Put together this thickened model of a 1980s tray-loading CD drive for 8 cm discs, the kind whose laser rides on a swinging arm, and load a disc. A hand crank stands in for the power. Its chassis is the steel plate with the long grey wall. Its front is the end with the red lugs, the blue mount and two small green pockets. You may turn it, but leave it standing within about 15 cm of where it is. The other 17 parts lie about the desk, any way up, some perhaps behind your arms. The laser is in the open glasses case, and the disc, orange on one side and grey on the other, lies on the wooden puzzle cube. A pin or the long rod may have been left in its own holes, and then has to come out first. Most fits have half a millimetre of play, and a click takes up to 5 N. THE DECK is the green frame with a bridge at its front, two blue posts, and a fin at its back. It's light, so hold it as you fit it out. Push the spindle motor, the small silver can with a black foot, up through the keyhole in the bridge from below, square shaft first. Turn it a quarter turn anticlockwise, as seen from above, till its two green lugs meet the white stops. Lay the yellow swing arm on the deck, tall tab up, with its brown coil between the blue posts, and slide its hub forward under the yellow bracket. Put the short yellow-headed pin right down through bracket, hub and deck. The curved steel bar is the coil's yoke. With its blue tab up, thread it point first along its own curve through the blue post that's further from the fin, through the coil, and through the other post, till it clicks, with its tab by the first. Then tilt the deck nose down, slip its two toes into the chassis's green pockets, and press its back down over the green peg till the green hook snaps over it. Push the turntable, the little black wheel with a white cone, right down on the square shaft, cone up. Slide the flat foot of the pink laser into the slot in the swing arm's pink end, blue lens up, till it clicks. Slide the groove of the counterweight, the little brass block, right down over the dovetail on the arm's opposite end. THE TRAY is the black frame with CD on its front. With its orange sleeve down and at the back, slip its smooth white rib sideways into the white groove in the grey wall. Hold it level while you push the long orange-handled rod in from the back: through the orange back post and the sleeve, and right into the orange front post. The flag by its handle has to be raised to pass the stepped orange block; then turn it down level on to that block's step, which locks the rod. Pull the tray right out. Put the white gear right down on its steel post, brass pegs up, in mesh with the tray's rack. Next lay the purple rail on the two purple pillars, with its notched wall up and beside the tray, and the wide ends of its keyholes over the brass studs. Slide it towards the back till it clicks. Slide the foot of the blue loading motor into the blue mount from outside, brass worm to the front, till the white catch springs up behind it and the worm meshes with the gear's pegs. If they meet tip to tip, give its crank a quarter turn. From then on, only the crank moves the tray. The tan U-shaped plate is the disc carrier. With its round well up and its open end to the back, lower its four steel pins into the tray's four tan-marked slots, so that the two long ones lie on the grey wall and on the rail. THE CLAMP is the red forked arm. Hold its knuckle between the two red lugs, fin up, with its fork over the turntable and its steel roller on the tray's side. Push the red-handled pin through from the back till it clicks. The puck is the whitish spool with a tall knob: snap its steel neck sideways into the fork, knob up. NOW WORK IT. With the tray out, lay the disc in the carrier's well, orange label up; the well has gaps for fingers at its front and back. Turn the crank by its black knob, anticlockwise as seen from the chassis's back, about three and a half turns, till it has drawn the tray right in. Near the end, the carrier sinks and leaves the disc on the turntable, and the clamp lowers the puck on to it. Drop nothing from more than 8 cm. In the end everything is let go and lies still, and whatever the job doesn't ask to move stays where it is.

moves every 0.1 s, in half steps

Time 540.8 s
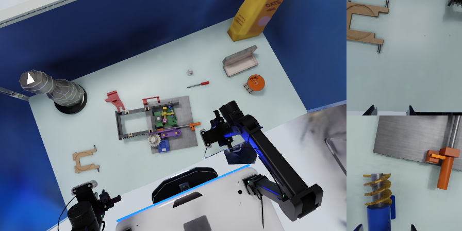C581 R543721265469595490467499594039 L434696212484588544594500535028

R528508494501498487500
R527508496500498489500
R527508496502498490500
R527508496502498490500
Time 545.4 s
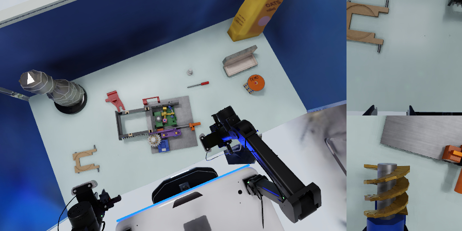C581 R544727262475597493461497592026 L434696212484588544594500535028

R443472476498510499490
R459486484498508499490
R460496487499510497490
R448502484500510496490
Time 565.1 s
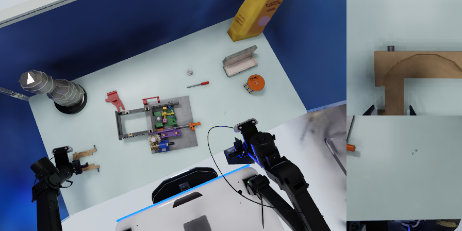C581 R564696261483588544593500536035 L391738233495597525598499521028

L500520504
L500520504
L500520504
L501514503
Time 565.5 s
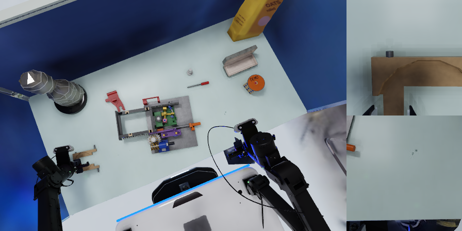C581 R564696261483588544593500536035 L390741234495597525598499521028

L502510501
L502506501500500500473
L502506501500500500473
L502506501500498500484
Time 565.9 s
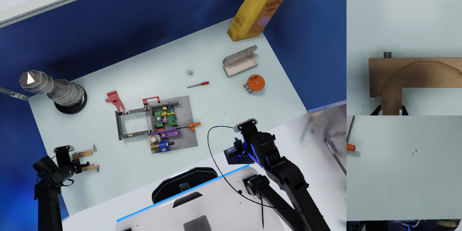C581 R564696261483588544593500536035 L390741234495597525598499521017

L502506501500498500485
L502506501500500500485
L502506501
L502504501
L502504501
L503506499
L502504501
L500504500
L503504499
L501504498
L500490500
L500474500
L507450503
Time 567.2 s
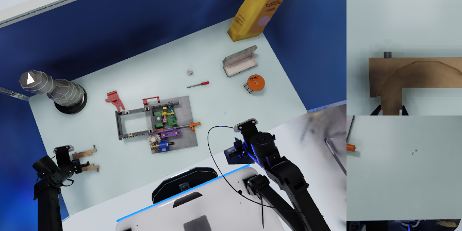C581 R564696261483588544593500536035 L391739234496597525598499521017

L512430509
L537426527
L558436538
L568452541500500500490
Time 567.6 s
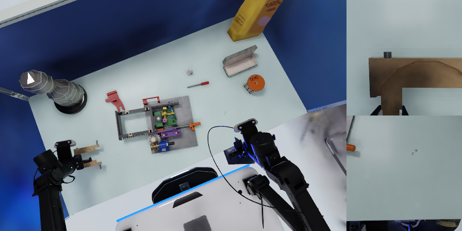C581 R564696261483588544593500536035 L399728240496597525598499519017

L560458538
L555462536
L534470524
L535472525
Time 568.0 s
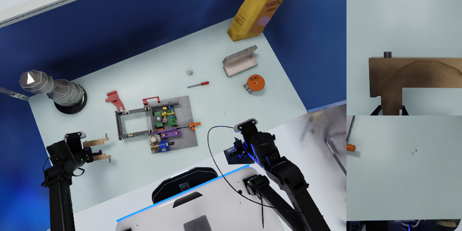C581 R564696261483588544593500536035 L409723247496597525598499518017

L541470531500498500490
L557466541
L537478525
L534484522
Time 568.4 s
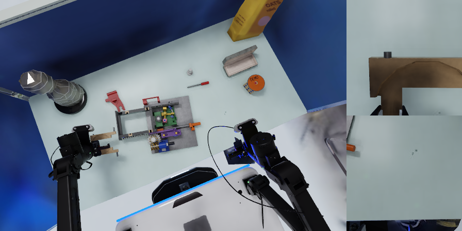C581 R564696261483588544593500536035 L418719254497596526598499517017

L541486531
L561484543
L539486526
L534492524499498502490
